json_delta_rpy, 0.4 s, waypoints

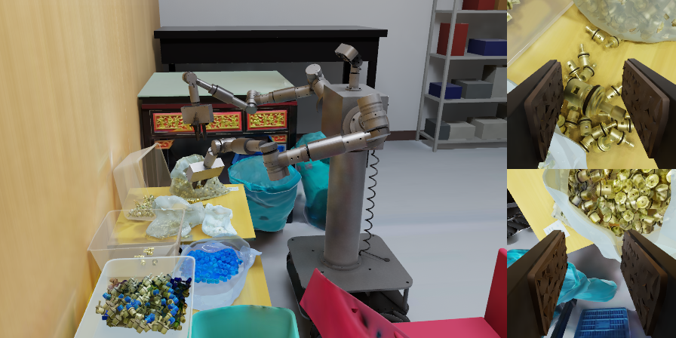R 587 -381 285, -12 6 -99, 90 -41 -13, 32. L 605 -119 139, 27 -56 -78, -89 -45 1, 35. Camera 552 1775 902, -10 -93 -34, -99 10 0

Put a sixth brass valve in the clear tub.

{"right": {"position": {"x": 3.3, "y": 0.5, "z": 0.9}, "rotation": {"roll": -0.4, "pitch": 0.4, "yaw": -0.2}, "grip": 0.39}, "left": {"position": {"x": 129.8, "y": 191.8, "z": 34.1}, "rotation": {"roll": 8.4, "pitch": 9.4, "yaw": 28.3}, "grip": 0.00}}
